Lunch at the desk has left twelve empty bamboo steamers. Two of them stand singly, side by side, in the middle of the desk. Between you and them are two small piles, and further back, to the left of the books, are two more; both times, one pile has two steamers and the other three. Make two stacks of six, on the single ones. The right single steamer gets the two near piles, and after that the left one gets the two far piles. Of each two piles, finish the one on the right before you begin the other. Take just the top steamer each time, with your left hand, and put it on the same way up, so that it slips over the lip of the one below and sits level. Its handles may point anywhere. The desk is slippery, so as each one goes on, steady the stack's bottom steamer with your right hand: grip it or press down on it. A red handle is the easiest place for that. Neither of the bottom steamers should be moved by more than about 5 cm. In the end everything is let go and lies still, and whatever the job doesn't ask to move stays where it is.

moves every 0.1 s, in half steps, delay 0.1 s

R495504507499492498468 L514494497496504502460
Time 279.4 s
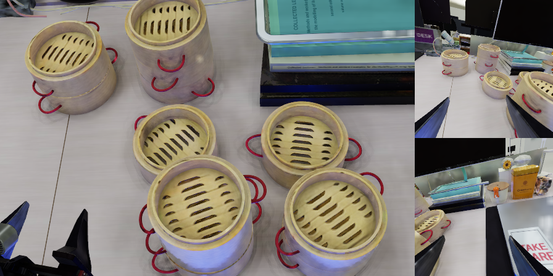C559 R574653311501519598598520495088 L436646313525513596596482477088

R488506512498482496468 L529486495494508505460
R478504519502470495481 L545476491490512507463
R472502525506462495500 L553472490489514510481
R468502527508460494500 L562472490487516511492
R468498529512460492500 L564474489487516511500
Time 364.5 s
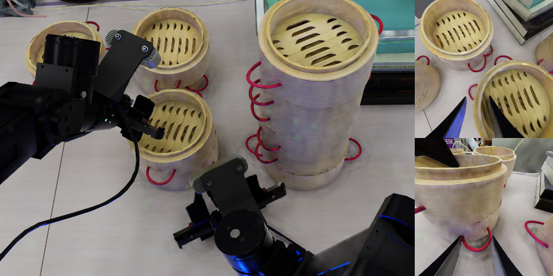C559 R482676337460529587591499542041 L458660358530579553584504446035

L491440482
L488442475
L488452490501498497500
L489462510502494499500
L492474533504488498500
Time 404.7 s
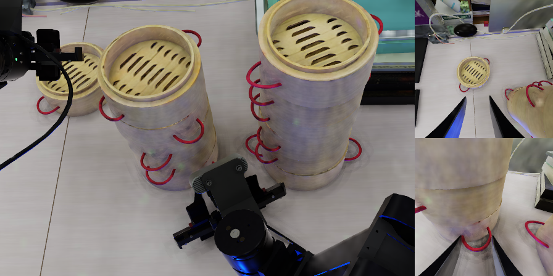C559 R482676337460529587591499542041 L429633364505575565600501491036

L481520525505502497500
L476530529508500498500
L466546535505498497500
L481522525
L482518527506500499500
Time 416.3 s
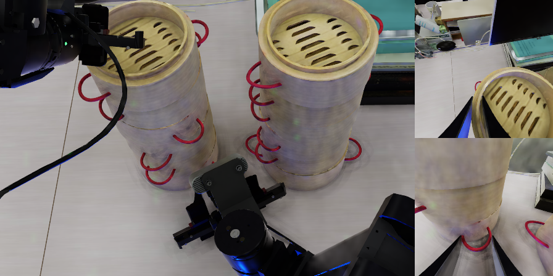C559 R482676337460529587591499542040 L455612354515570570598499479015

L498506501
L498504501
L498504501
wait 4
L500500500499500503522
L500496500499500503522
L499492498500500500517
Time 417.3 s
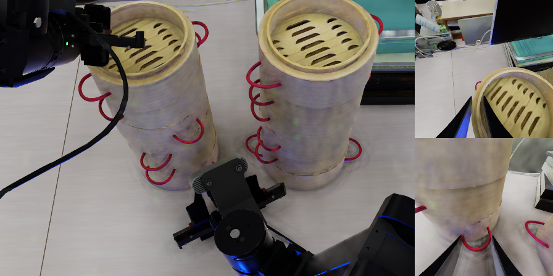C559 R482676337460529587591499542040 L455613355514571569598500480026

L501482497
R499500498500500500516 L501466493
R499500498500500500516 L500456487
R505498491500500500511 L499452476
R507496483 L498454468
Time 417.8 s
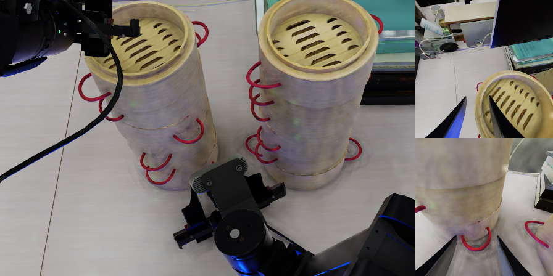C559 R482676337460529587591499542055 L454607354514570570598500481035

R514486464 L497462462502502499500
R517478456 L497470462508500498500
R510480466 L497476470508500498500
R508476476 L497482479510500497534
R510474480 L498488483510502497534
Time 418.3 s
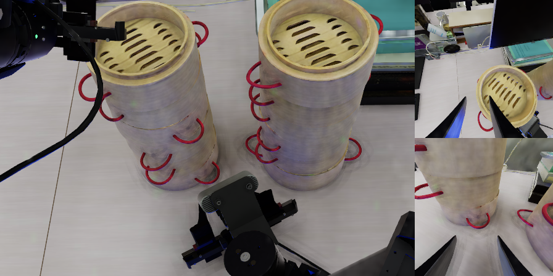C559 R485675329460530587591498542055 L453600347514568572598501481042

R508474480 L499484485510502497521
R506482484 L501482488510502497500
R505486487 L501488488507500496500
R505488488 L502490490507500496500
R504492494 L501488488510502497500
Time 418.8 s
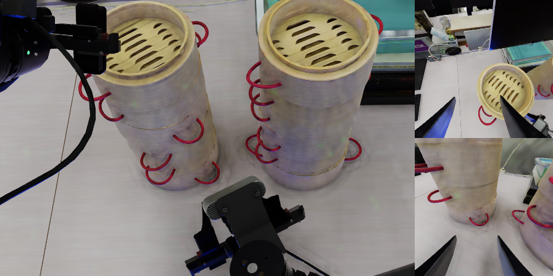C559 R487670326460529587591499542055 L452599345514564575598501481069

R501496497 L500488487510502497500
L501486484512502497500
L501488488510500497500
L502488495505500497500
L502492499
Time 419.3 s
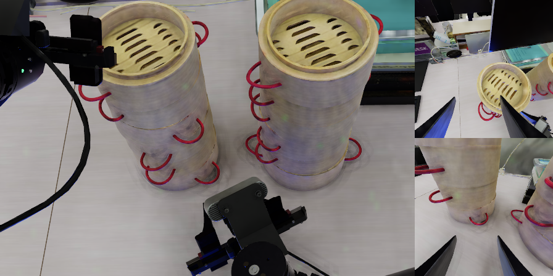C559 R488670325460529587591499542055 L452598342515560579598501481069

L502494499
L502494499
L502494499
L504494498
L502494499
L502494499
L502496499
hold
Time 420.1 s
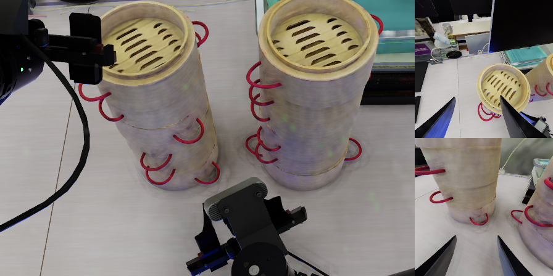C559 R487669325460529587591499542055 L452597342516559579598500481069

hold
hold
hold
hold
hold
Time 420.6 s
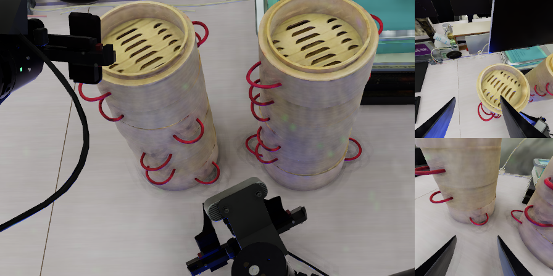C559 R487669325460529587591499542055 L452597342516559579598500481069

hold
hold
hold
hold
hold
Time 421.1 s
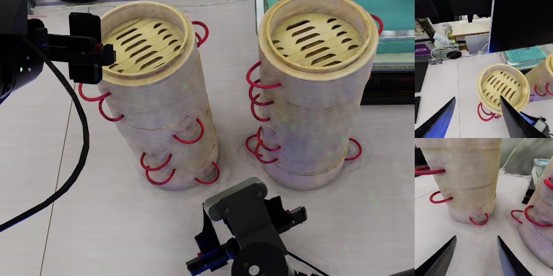C559 R487669325460529587591499542055 L452597342516559579598500480069

hold
hold
